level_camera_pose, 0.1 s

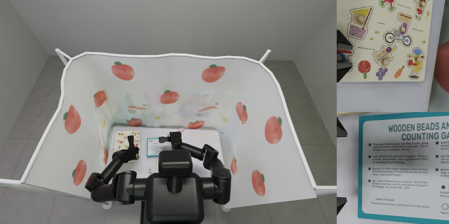R 75 1448 523, 5 100 1, -6 -1 100, 86. L -272 1469 500, -9 88 47, 99 1 17, 20. Camera 1499, 1 86 51, 100 -1 0
R519862381505600501494499600086 L432867375491588547599501517020

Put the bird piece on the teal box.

L433868375492588547599500517020
